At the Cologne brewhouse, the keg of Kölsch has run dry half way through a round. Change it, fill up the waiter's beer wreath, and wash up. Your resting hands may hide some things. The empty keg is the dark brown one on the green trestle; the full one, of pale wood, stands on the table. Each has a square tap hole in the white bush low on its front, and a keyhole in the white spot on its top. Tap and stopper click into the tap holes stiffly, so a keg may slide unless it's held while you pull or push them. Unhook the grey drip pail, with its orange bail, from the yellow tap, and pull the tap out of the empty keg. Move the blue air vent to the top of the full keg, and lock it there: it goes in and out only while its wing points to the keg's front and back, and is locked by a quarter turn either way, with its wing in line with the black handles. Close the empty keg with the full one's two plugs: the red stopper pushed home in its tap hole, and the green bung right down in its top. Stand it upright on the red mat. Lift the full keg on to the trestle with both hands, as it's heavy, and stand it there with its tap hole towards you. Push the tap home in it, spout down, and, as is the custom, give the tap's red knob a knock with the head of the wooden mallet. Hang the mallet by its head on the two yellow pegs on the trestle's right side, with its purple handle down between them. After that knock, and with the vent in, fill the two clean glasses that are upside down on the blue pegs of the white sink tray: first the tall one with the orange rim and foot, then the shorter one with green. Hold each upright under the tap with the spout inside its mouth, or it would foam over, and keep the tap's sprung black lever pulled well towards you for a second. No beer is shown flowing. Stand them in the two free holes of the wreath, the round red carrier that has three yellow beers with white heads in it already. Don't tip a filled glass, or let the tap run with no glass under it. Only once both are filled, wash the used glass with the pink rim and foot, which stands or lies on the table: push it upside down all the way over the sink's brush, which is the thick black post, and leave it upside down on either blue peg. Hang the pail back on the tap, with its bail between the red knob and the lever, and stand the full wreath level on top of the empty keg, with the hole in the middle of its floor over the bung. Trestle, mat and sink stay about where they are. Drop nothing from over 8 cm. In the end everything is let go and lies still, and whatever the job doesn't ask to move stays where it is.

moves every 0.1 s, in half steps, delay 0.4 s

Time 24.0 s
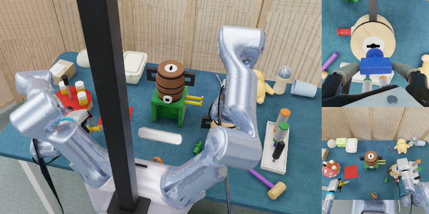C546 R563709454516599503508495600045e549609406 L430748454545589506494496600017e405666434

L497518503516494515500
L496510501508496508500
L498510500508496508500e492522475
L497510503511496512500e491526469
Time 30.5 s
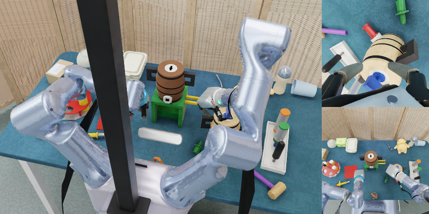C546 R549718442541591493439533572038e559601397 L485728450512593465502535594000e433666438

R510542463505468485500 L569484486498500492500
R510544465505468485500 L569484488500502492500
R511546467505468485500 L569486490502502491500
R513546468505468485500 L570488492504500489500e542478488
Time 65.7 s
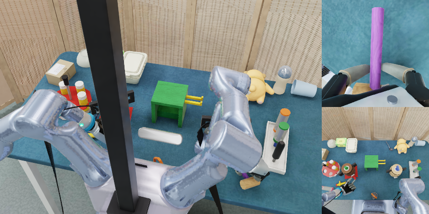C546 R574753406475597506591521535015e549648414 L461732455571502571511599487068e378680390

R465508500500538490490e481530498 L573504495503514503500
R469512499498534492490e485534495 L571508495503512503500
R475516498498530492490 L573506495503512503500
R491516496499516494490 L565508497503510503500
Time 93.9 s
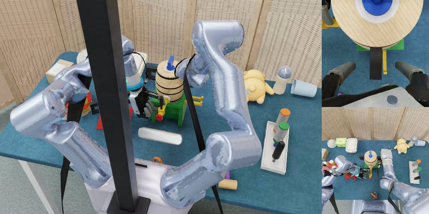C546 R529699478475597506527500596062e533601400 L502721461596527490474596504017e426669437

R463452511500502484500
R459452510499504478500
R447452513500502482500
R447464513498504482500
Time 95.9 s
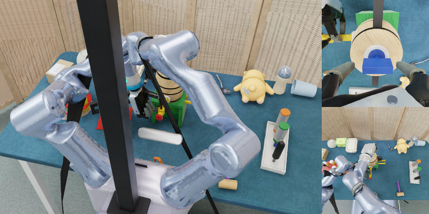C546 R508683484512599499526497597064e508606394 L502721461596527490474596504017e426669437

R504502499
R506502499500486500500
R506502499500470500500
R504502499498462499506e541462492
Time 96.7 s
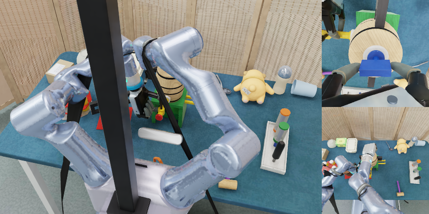C546 R508684484512599502516496599045e510603393 L502721461596526490474596504017e426669437

R506502499498460499500
R504502499500462498500
R504502499500464500500
R506502499498464500500
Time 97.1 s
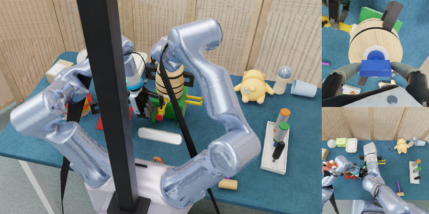C546 R508684484512599506486496599045e522597394 L502720461596526490474596504017e426669437

R506502499498462500500
R504502499500462500500
R506502499500464500500
R506502501498464500500
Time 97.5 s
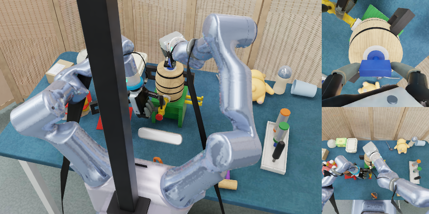C546 R508684484511599508460497592045e541597397 L502720461596526490474596504017e426669437

R506502499498464500500
R504502501500464500500
R502502501500464500500
R502502500499464502500
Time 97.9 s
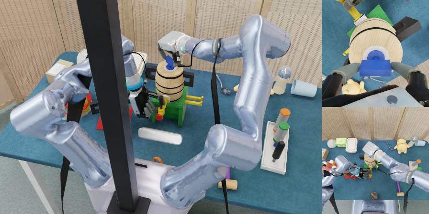C546 R509684484508599511437497577045e561605398 L502720461596526490474596504017e426669437

R502502500497464503500
R500502500497464505500
R500502500497464505500
R498502500497466503500
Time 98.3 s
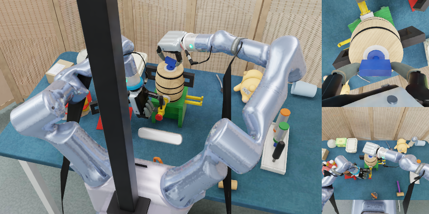C546 R509684484507599513418498557045e576622400 L502721461596527490474596504017e426669437

R498502500498464500500
R498502500498480500500
hold
hold
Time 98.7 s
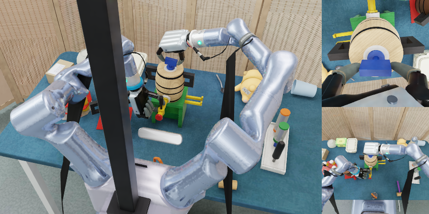C546 R509684484502599514406497533045e574635404 L502721461596527490474596504017e426669437

hold
hold
R498502500500500500533
R498502500500500500533
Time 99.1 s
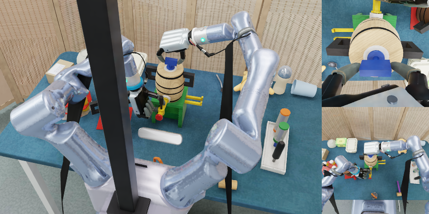C546 R510684484500599513402497522045e566637409 L502721461596526490474596504017e426669437

R498502500500500500518
R500500502500500500506
R501472494
R501442485500498500500
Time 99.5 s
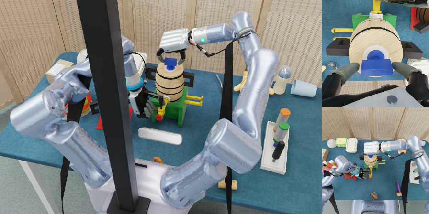C546 R510684484500599513402497522050e566637409 L502721461596526490474596504017e426669437

R510460465502492501468
R518496446502488501467
R524526435500488500484
R525526441502488501500
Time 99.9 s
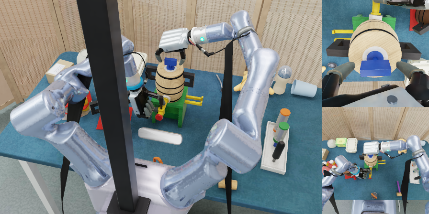C546 R509682483500599512402497522065e567636409 L502721461596526490474596504017e426669437

R525530441502490501500
R525532443502490501500
R526534445502492501500e546530460
R528536446502494501500e543532457
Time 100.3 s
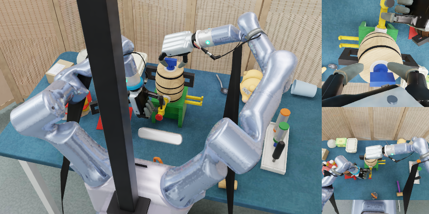C546 R511682472498599514401497513036e576635403 L502721461596526490474596504017e426669437

R529542448502494501500
R529544448502494501500
R530546452504496499500
R532546451504498499500
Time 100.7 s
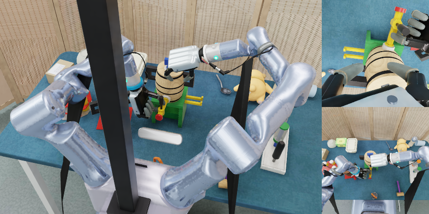C546 R516688461497599516400496506036e586639395 L502721461596526490474596504017e426669437

R533548455504500499500
R533550457504500499500
R533550459506502499500
R536552461503502497500
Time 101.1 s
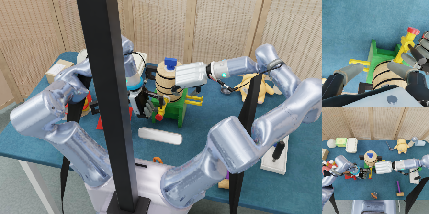C546 R521696452496598518400496502036e592644388 L502721461596526490474596504017e426669437

R538552462503504497500
R538554462505504497500
R538556460505504497500
R536554463503506497500
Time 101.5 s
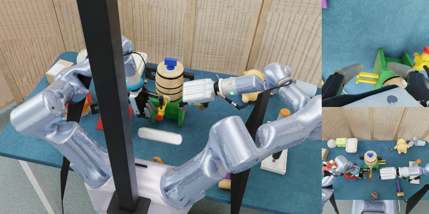C546 R529707443497597523400497501036e598650376 L502721461596526490474596504017e426669437

R537554465503508497500
R539554464505508497500
R539554464503508497500
R539554464503508497500
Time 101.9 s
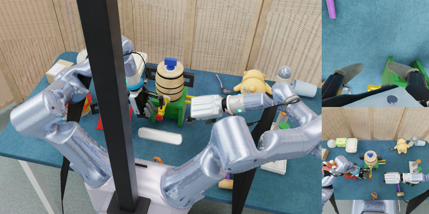C546 R536718436501596527400500503036e600655366 L502721461596526490474596504017e426669437

R539554464503508495500
R540556460503508495500
R540552460503508495500
R540552460501508496500
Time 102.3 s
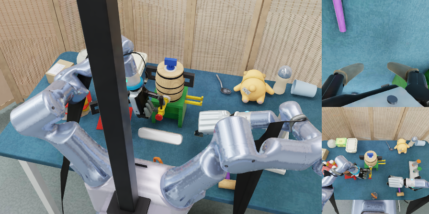C546 R544728429505595532400502508036e600660356 L502721461596526490474596504017e426669437

R523532474
R519528475500504498500
R521528475501504498500
R526532471500506498500
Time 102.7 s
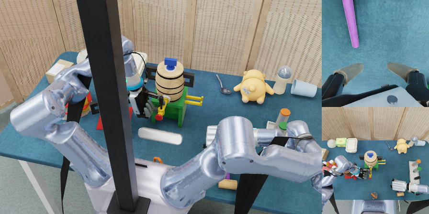C546 R552738422510593535401506513036e599664347 L502721461596526490474596504017e426669437

R514518482
R508514484500502500500
R510514483
R512516483500502498500
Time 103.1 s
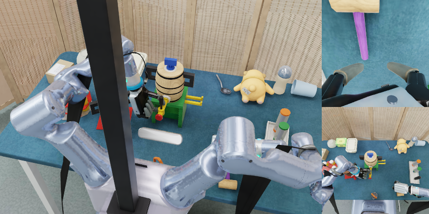C546 R557744417513592536402508516036e597667342 L502721461596526490474596504017e426669437

R509512486
R507512488
R507512488500502500500
R509512487
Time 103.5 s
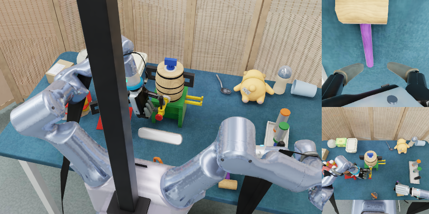C546 R559747414514592536402508517036e596668340 L502721461596526490474596504017e426669437

R507510486500502498500
R504506491
R501504496
hold
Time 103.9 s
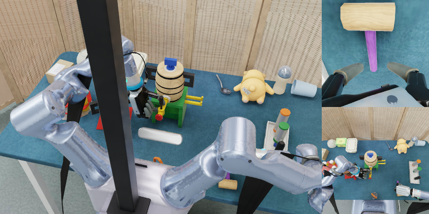C546 R561749413515592537402509518036e596669338 L502721461596526490474596504017e426669437

hold
hold
R503518505
R505532511
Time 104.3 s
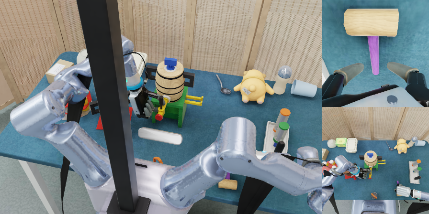C546 R561750411516592536402510519036e595669338 L502721461596526490474596504017e426669437

R504540516
R502540516
R500528510
R497514505
R497506503500500502465
R498504500500500502465
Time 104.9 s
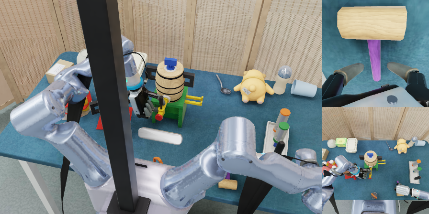C546 R563756414517592536402510519036e594673341 L502721461596526490474596504017e426669437

R498500500500500502490
R500500500500500500490
R500500500500500500490
hold
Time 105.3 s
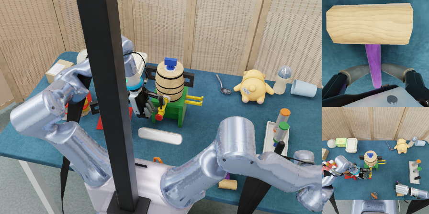C546 R563759415517592536402510519015e593675344 L502721461596526490474596504017e426669437

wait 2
R498472500498500500490
R496446501499502502490
R481450507492512510490
R467470510484522518490
R456480513482524521490
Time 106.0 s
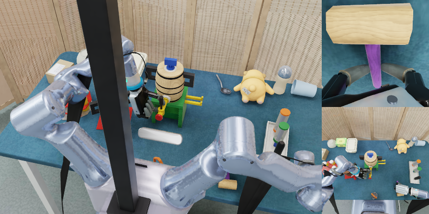C546 R562759415516592536402509519015e593675344 L502721461596526490474596504017e426669437

R455486509482524521490
R453488509483524523490
R453488509481526523490
R451488512481526523490
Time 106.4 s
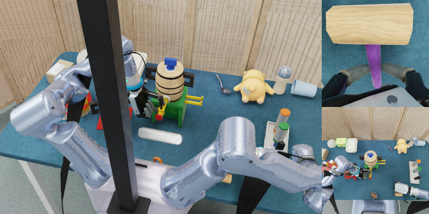C546 R557751416510596527404502529015e595672341 L502721461596526490474596504017e426669437

R451488512481524523490
R451488512481524523490
R449488512481526523490
R449488510481526523490
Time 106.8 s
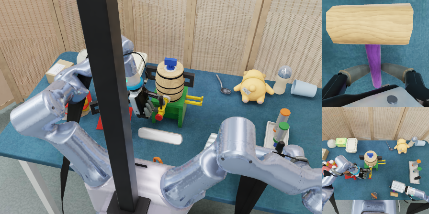C546 R547748418498599512411492546015e594673340 L502721461596526490474596504017e426669437

R451488510481526523490
R451488510481526523490
R451490510481526523490
R451490510481524523490
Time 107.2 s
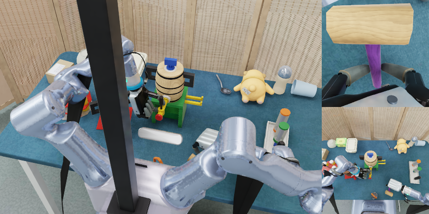C546 R537746420482598500423486562015e593674339 L502721461596526490474596504017e426669437

R451490510481524523490
R451488510481526523490
R449488510479526525490
R451490510479526525490
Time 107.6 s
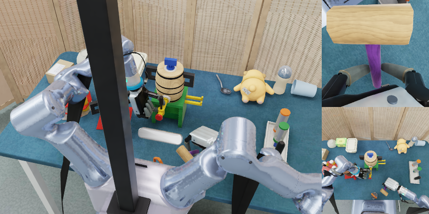C546 R528744422466593491438485577015e591677338 L502721461596526490474596504017e426669437

R451490510479526524490
R449488510479526524490
R449490510481526523490
R468494505489514515490
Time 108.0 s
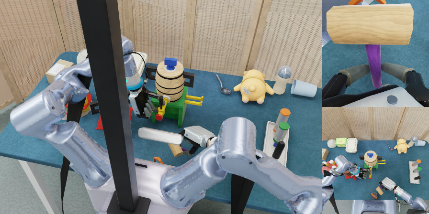C546 R518742425449585486455487589015e588680338 L502721461596526490474596504017e426669437

R472494503489512515490
R472494505487516515490
R466492506487516515490
R478494503492510510490
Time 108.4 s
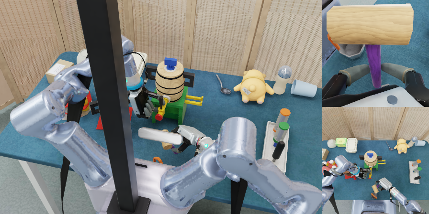C546 R509740427434574486473494596015e583686338 L502721461596526490474596504017e426669437

R484496502494508508490
R486496501494508508490
R482494502494508510490
R484496502494508508490
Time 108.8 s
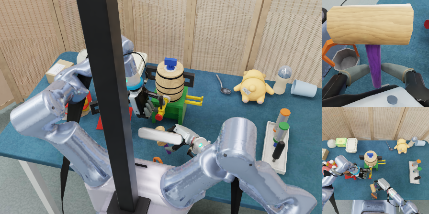C546 R503739428427567487482499598015e579689337 L502721461596526490474596504017e426669437

R484496502492508508490e493508506
R482496502494508508490e493506506
R488498501497504503490
R492498500
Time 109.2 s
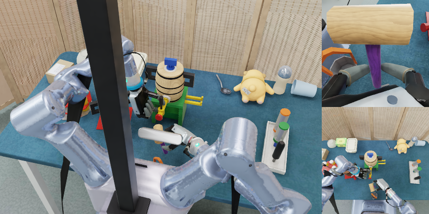C546 R501738428423563489487502599015e576691337 L502721461596526490474596504017e426669437

hold
hold
hold
hold
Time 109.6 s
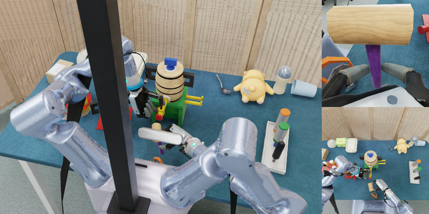C546 R498738429420559490492506599015e575692338 L502721461596526490474596504017e426669437

R503498514
R507498531501502498490
R516500552
R521502561
R514500540
R510500516e511494520
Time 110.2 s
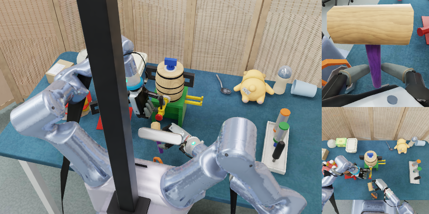C546 R498737430419558490492506599015e575693340 L502721461596526490474596504017e426669437

R503498485e502496483 L503500493
R498500457 L502500491
R515500449505498495490 L501500494
R537498458511494493490 L501500494
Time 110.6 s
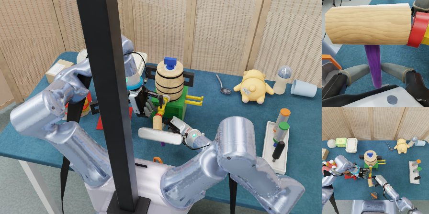C546 R499738438420559490491506599015e577693348 L502721462596527491474596504017e426669437

R561498479512494489490 L501500496500502500533
R570498494510496489490 L501500496500502500533
R574494507508500490490 L500500500500500500519
R573496513506502490490 L499500506502498500505
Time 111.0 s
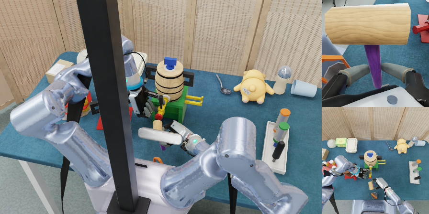C546 R500737431421560491491503600015e577691340 L502720461596527491474596504017e426669437

R571496520503504493490 L481494507
R568494525501506494490 L461490509
R565494532499506494490 L449486510
R562494537499508494490 L451484510
